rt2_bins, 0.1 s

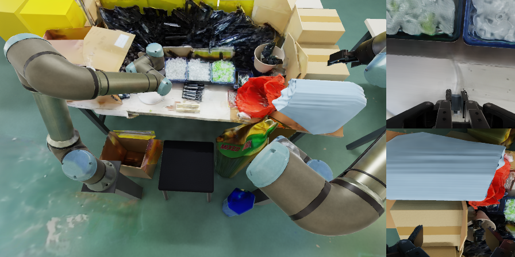R 378 -529 424, 48 3 -88, -1 100 3, 88. L 506 225 35, -2 3 -100, 7 -100 -3, 16. Camera -189 0 972, 44 3 -90, 5 -100 -1

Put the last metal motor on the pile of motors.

0 128 128 128 128 128 128 0 130 139 140 134 136 117 254
